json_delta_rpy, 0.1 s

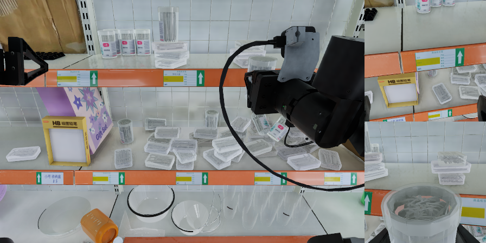R 199 -182 320, 99 15 5, 15 -99 0, 49. L 174 263 350, 93 -16 -33, -17 -99 0, 98. Camera -215 -20 438, 89 -2 -46, -2 -100 0

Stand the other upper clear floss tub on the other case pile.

{"right": {"position": {"x": 16.2, "y": -4.4, "z": 22.2}, "rotation": {"roll": 0.0, "pitch": 0.1, "yaw": -1.0}, "grip": 0.39}}
